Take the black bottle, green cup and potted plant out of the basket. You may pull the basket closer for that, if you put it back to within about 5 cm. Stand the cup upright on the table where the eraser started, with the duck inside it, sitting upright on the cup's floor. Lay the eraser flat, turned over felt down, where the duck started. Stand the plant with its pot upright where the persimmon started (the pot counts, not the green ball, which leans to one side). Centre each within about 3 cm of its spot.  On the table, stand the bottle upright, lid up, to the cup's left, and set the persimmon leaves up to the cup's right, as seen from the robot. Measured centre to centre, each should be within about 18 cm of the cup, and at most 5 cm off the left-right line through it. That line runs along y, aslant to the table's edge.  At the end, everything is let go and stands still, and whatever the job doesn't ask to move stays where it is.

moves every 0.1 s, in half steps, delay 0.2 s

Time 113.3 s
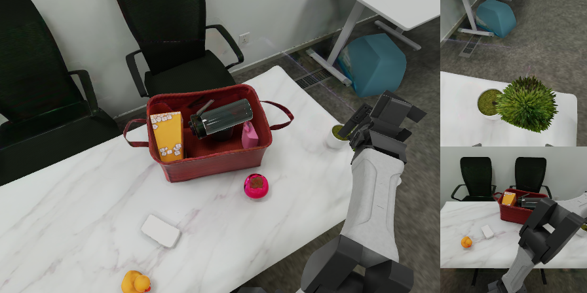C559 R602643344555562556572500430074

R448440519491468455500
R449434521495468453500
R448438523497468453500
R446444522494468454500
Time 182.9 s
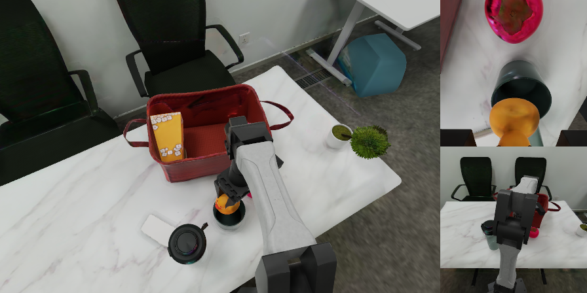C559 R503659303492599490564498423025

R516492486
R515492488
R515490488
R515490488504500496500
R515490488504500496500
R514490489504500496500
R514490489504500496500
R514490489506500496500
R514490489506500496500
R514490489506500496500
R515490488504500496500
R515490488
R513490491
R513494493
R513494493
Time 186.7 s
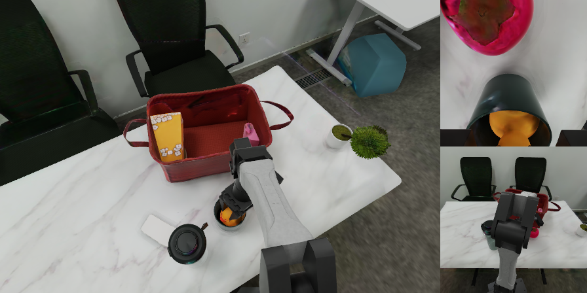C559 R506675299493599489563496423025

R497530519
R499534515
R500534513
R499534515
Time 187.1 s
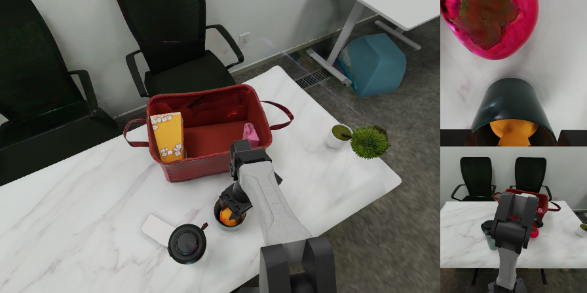C559 R506678299493599491563497422025

R499532515
R499528515
R497524514
R499524511
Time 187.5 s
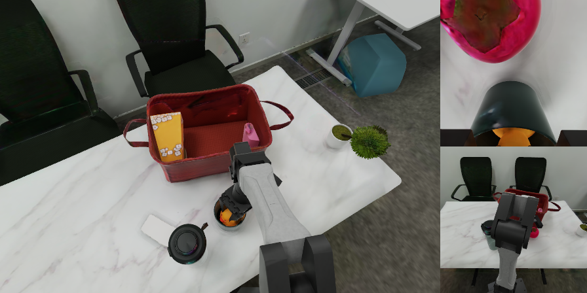C559 R506680300493599491563498422025

R499524511
R500522509
R499522511
R500522509
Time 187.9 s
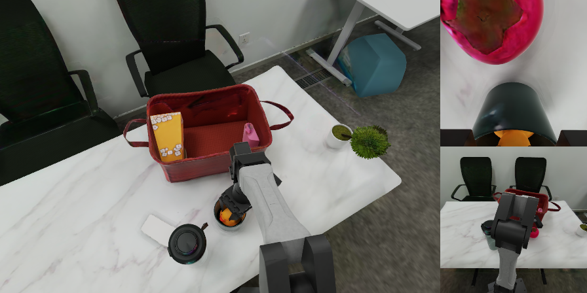C559 R506680300492599492563499422025

R500522509
R500522509
R500522509
R500522509
R498520508
R499516506
R500508504
R499504502
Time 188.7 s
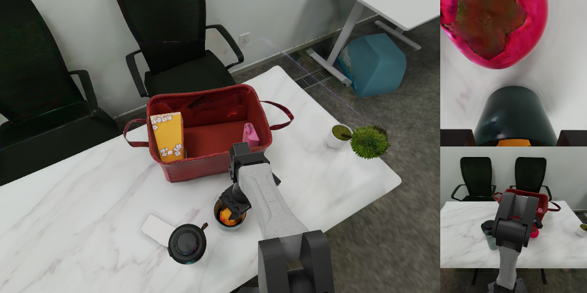C559 R506682301493599492563498422025

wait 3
R499500502500500500490
R500500500
R500500500500500500516
R500500500500500500517
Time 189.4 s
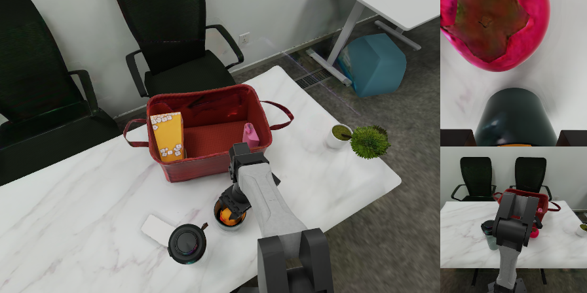C559 R506683301493599492563498422024

R500500500500500500513
hold
hold
hold
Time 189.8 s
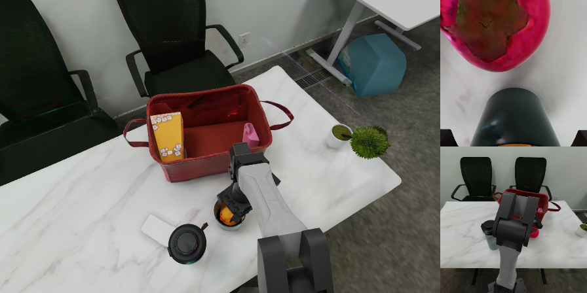C559 R506683301493599492563498422041

hold
R500478500
R500458500
R499438502
R500420504
R500412500503500499500
R500410491503500495500
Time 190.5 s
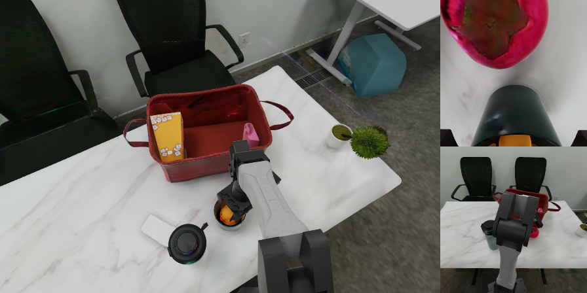C559 R506679302493599492563498422041

R497396483512500486517
R491382478521500477517
R486370475530502472524
R485368472531504469513
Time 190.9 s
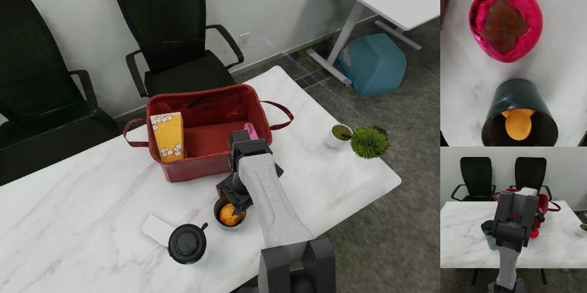C559 R507670303497600495564498423055

R497404479523506476508
R509442482513508484500
R515472483503510490500
R512478486500508496500
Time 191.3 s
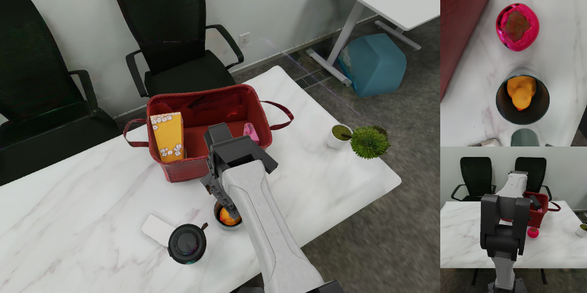C559 R503654301510599510566501425074

R506478488501506498500
R503478490
R502478492
R502478492
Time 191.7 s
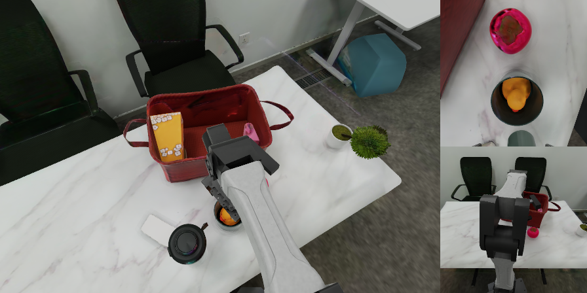C559 R504654301513599509565499424074

R502478492
R502478492
R502478492
R502478492
R501478494
R499480497
R499484497
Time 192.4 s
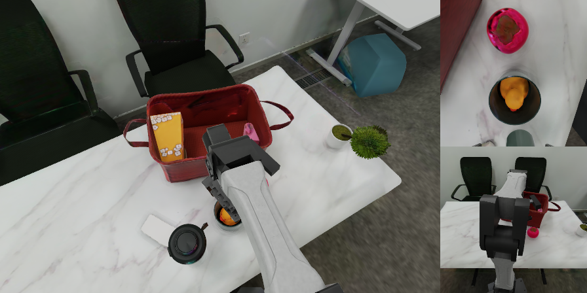C559 R504653300513599508564498423074

R501490498
R500496500
hold
hold
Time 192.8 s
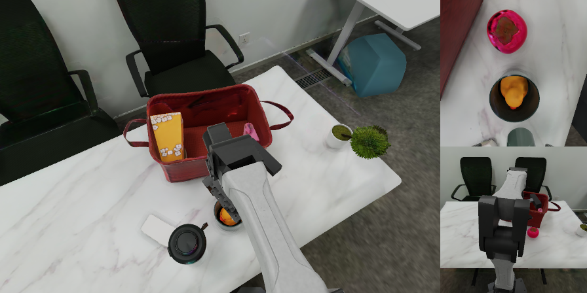C559 R504651299513599509563499422074

hold
hold
hold
hold
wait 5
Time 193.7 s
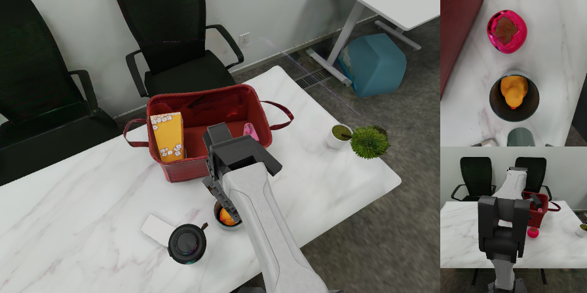C559 R504651299513599509563499422074

hold
hold
hold
hold
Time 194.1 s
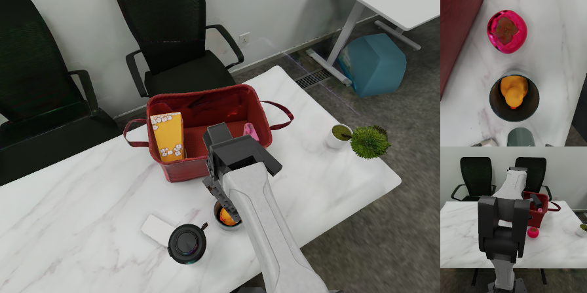C559 R504651299513599509563499422074

hold
hold
hold
hold
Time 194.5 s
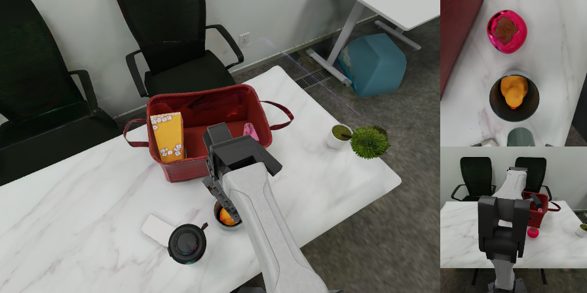C559 R504651299513599509563499422074

done
